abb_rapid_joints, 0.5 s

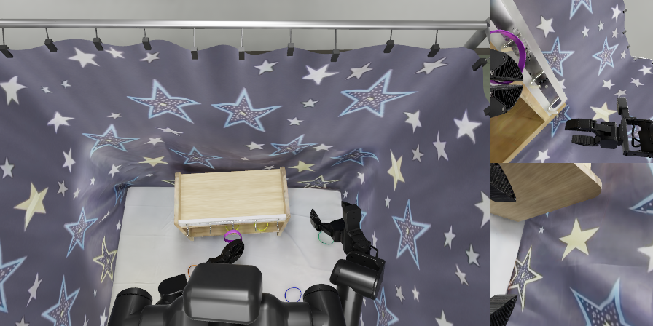R joints 23 -11 -31 -153 1 73 46, 362 -339 336, 77 21 -61, 24 -97 -3, 105. L joints 22 24 -31 -92 -59 -43 43, 237 -26 302, 65 -65 40, -30 -70 -65, 4. Camera 65 -43 1498, 37 -1 -93, -2 -100 0
T_ROB_R: MoveAbsJ [23.1,-11.0,-31.1,-153.1,1.1,72.7,46.0], vmax, fine, tool0;
T_ROB_R: g_MoveTo 105.2;
T_ROB_L: MoveAbsJ [22.2,23.7,-31.4,-91.5,-59.1,-42.7,42.6], vmax, fine, tool0;
T_ROB_L: g_MoveTo 4.2;

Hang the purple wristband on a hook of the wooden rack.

T_ROB_L: MoveAbsJ [18.7,22.6,-31.9,-87.0,-59.0,-43.9,43.5], vmax, fine, tool0;
T_ROB_L: g_MoveTo 17.0;
